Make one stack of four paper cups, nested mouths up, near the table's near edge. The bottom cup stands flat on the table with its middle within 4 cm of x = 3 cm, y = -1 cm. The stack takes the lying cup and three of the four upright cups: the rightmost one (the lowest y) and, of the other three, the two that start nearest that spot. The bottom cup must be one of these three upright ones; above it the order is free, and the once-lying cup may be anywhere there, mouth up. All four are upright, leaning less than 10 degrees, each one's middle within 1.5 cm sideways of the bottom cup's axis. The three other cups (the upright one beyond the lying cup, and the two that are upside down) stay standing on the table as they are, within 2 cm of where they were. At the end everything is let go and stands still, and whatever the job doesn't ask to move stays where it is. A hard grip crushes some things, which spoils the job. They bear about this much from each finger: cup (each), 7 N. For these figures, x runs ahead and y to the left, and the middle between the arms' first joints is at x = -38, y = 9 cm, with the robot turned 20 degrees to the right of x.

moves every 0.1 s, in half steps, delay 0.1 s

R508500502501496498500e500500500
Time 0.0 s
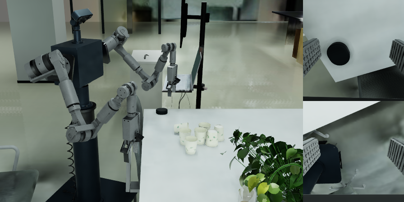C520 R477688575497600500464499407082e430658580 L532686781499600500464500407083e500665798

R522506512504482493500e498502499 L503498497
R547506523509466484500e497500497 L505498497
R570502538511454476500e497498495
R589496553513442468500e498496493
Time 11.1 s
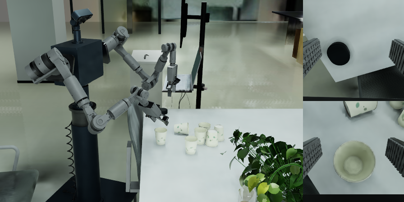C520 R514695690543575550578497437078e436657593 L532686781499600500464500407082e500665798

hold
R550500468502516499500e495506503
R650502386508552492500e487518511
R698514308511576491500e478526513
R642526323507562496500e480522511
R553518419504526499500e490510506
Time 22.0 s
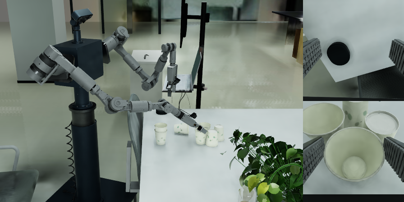C520 R573706688571562533543499410071e453644621 L532686781499600500464500407082e500665798

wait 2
R500486500
R500472500
R496444499500496500500
R492420500502492501500
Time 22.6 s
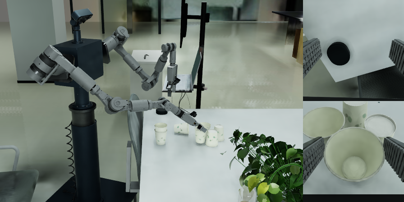C520 R572702688570563534544500410071e453643619 L532686781499600500464500407082e500665798

R480412497502486501500
R469414493501482502500e512470433
R461414491503482503500e509470430
R457412490504482501500
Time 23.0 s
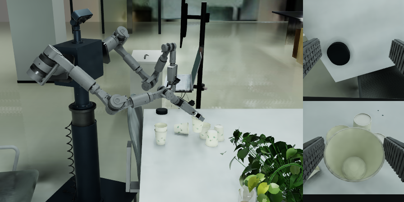C520 R566684688565563542553503415071e455639609 L532686781499600500464500407082e500665798

R475450491502488501500
R496486493
hold
hold
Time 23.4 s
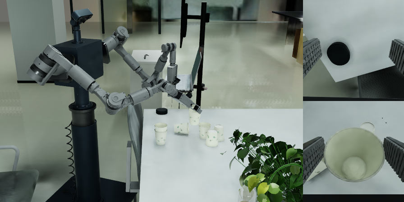C520 R562674687562563548559504419071e456636601 L532686781499600500464500407082e500665798

hold
R493494502499498498500e498498491
R476480506498488491500e496490464
R445468510498476485500e490478429
R406474509495468486500e485466405
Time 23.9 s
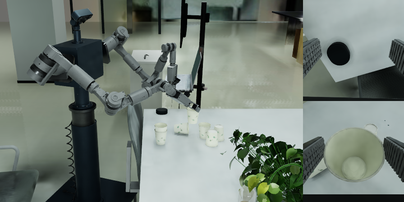C520 R558672689561561551564501423071e455634596 L532686781499600500464500407082e500665798

R369492508496464491500e477458394
R345510499497462497500e471452393
R337524488496466505500e468450404
R362526483497476510500e473458426
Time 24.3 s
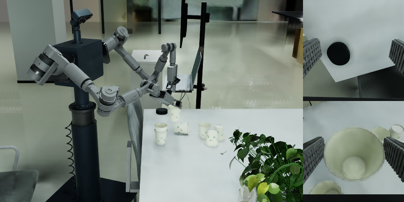C520 R529671691548559565582497443071e450626576 L532686781499600500464500407082e500665798

R411518486498486508500e481472455
R465508492e492488483
R494502498
hold
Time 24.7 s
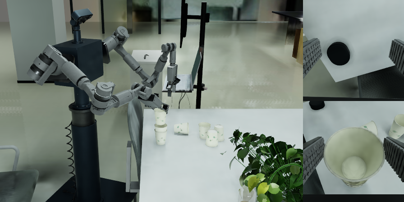C520 R513675689539562568587500451071e447621567 L532686781499600500464500407082e500665798

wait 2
R501512498
R501524498
R498530499
R498530499
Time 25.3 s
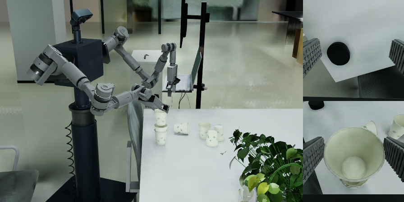C520 R513676689539561569587499451071e446622568 L532686781499600500464500407082e500665798

R500528500
R500522500
R498524499
R498526499
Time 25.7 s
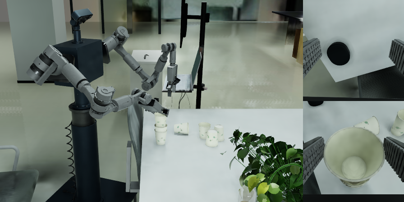C520 R513682689539561569587499451071e445626568 L532686781499600500464500407082e500665798

R498530499
R500530500
R500530500
R498522499
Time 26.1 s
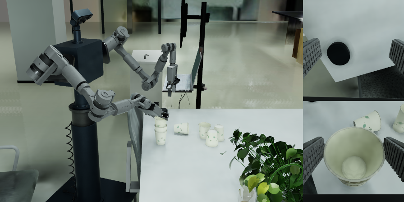C520 R513688689539561569587499451071e444629569 L532686781499600500464500407082e500665798

R498510499500500500509
R500502500500500500509
R500500500500500500509
R500500500500500500505
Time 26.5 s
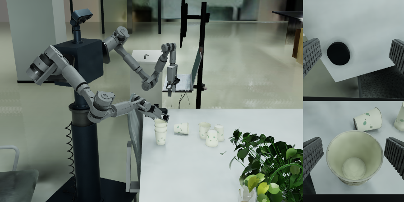C520 R513690689539561569587499451077e443630569 L532686781499600500464500407082e500665798

hold
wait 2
R500486500
R500474500
R500444492501498498500
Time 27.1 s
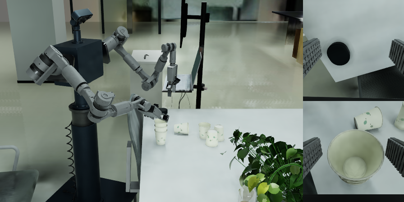C520 R513689689539562569587500451078e443629569 L532686781499600500464500407082e500665798

R502420484502496499500
R503410466505494497500
R504412449507490496500
R504414433507490496500
